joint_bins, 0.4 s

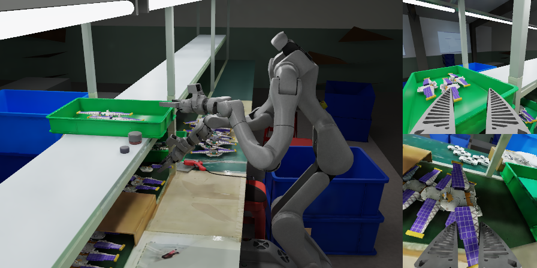R joints -45 -10 -19 -96 18 -53 -24, 622 -168 88, 71 -7 -70, 8 -98 18, 49. L joints 48 31 24 -150 -39 49 24, 538 -38 495, 86 -50 -13, -51 -86 -6, 77. Camera 104 1778 1013, 14 -93 -34, -99 -15 0

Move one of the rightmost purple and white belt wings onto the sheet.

115 93 115 101 127 131 159 12 162 171 91 112 119 110 88 167
